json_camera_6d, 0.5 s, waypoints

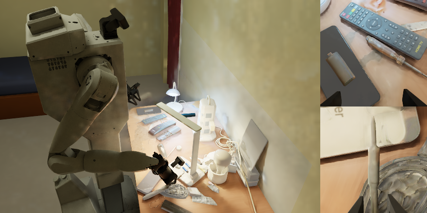R 64 375 1385, 40 59 70, 53 48 -70, 23. L -154 -33 1874, 64 74 19, -39 53 -76, 57. Camera 1141, 0 -83 -56
{"right": {"position": [0.064, 0.375, 1.385], "rotation": [0.752, -0.648, 0.119, 0.526, 0.482, -0.700], "gripper": 0.023}, "left": {"position": [-0.154, -0.033, 1.874], "rotation": [0.659, -0.414, -0.628, -0.388, 0.528, -0.755], "gripper": 0.057}}

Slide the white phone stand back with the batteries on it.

{"right": {"position": [0.062, 0.312, 1.391], "rotation": [0.706, -0.691, 0.154, 0.595, 0.461, -0.658], "gripper": 0.024}, "left": {"position": [-0.154, -0.033, 1.875], "rotation": [0.661, -0.412, -0.627, -0.391, 0.525, -0.756], "gripper": 0.058}}
